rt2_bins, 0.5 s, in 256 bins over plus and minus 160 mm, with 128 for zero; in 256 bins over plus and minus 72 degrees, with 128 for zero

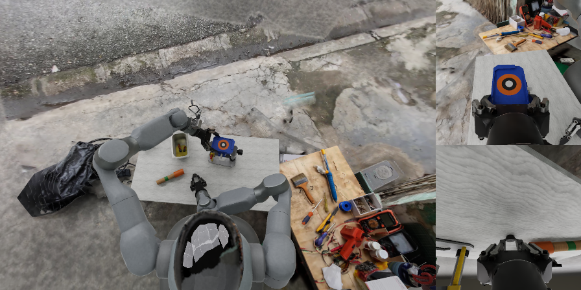R 404 142 246, 70 33 -64, -43 90 0, 22. L 543 14 427, -6 -67 -74, -99 12 -2, 81. Camera 61 -6 1553, 39 2 -92, 8 -100 1

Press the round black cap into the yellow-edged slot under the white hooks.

0 130 111 154 134 127 131 255 128 128 128 128 128 128 150
